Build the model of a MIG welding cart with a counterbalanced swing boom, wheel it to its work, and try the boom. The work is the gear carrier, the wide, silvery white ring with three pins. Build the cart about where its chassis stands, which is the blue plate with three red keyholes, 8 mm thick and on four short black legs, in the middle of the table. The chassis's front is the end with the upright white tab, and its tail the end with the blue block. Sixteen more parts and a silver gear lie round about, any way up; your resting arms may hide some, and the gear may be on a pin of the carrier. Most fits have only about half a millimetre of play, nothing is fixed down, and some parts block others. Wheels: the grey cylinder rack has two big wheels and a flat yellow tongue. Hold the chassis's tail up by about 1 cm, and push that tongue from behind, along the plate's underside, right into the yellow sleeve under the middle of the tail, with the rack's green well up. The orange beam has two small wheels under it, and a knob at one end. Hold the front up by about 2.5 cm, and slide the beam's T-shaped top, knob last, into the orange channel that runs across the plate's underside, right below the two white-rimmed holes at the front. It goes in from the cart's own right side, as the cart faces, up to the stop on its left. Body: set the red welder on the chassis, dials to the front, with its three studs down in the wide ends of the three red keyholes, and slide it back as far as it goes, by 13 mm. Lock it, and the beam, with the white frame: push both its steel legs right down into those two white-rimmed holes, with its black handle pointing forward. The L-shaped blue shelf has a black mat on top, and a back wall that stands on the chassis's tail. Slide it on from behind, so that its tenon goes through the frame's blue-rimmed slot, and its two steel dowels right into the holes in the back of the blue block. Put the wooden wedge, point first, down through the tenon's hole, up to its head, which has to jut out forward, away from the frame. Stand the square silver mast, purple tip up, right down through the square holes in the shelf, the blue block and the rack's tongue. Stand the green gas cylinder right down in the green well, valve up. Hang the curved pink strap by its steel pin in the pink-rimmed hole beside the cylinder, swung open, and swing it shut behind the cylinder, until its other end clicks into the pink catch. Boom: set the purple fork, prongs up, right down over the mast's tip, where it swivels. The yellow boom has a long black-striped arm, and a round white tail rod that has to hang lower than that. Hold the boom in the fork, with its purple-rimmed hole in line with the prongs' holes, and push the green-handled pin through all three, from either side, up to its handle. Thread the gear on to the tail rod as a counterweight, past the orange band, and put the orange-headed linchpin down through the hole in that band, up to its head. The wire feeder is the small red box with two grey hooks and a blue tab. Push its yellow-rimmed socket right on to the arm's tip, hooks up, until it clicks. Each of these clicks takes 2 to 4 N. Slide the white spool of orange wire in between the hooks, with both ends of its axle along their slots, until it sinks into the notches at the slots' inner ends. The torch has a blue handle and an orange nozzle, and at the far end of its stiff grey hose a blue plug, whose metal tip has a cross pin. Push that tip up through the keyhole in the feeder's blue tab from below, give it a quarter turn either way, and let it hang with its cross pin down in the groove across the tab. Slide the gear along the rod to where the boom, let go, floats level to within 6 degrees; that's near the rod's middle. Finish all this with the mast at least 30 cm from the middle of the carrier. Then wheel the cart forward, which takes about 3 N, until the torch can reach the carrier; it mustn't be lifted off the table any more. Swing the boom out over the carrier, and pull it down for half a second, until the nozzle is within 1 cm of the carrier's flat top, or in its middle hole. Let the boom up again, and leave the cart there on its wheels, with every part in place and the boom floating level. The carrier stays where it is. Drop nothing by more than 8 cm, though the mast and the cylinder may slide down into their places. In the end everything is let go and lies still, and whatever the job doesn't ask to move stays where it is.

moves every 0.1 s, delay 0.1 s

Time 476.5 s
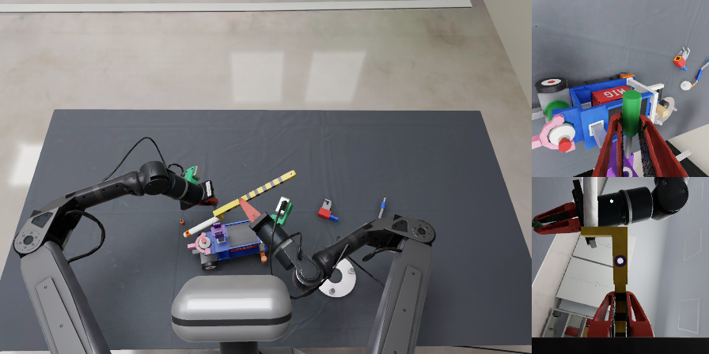C563 R486707338437503577478404486012 L467746352550586509584449517012

R488500490501497503490
R487504490499498503490
R488506490499499505490
R485508488499499506490
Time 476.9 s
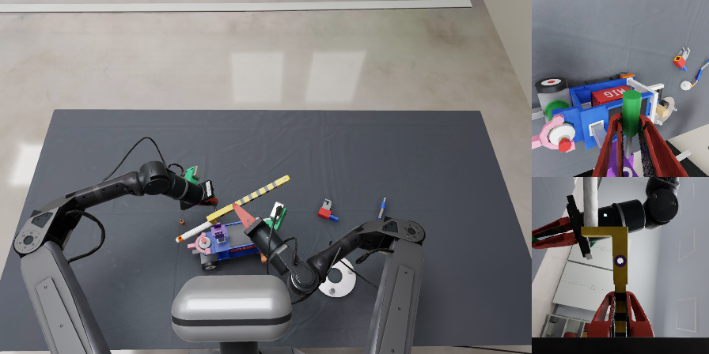C563 R483707335435499576483403485012 L467746352550586509584449517012

R485509489498499506490
R485508490498499505490
R486508491499499505490
R490512495498501505490
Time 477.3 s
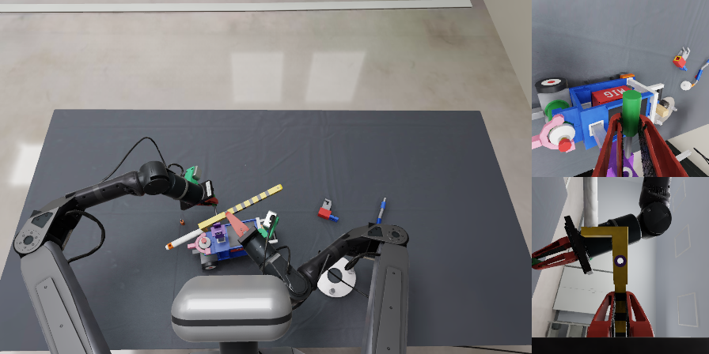C563 R478710331435495576491401486012 L467746352550586509584449517012

R493517498497503504490
R495517500497503504490
R494517499497503504490
R495517500497504503490
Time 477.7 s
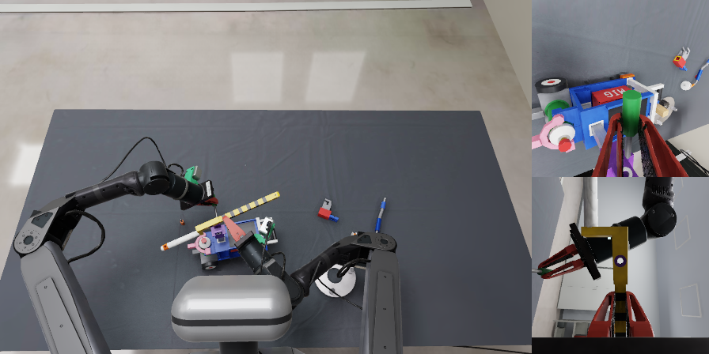C563 R476715331438494578496401489012 L467746352550586509584449517012

R494517499496504503490
R497517501497503502490
R498517502498503501490
R501516504498504500490
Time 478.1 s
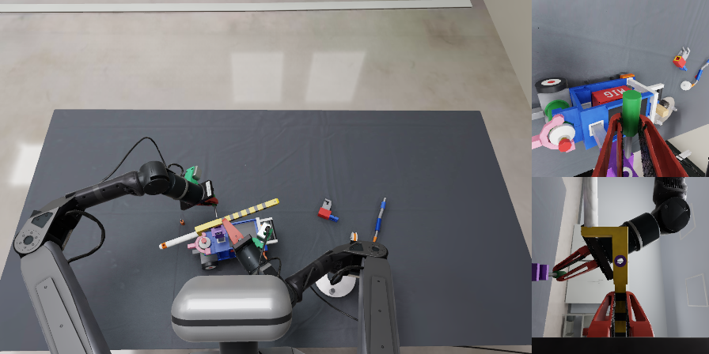C563 R476721331442495582499400493012 L467746352550586509584449517012

R501515504498504500490
R500513503498503500490
R499513503498503500490
R499512503498503501490
